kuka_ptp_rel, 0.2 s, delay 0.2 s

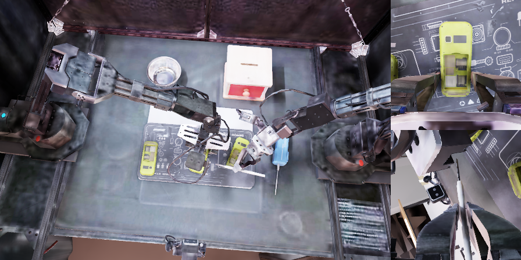R joints -4 -6 60 109 36 -49, -96 -116 92, -50 67 -55, 33 -44 -84, 7. L joints 2 34 -8 -9 67 105, -23 -13 24, -14 4 -99, 21 98 1, 46. Camera -293 4 865, 37 1 -93, 7 -100 2

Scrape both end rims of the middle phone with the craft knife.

R: GRIP(0.0)
L: PTP_REL {A1 -0.11, A2 -0.94, A3 -0.11, A4 0.14, A5 0.84, A6 -0.77}
L: GRIP(1.0)
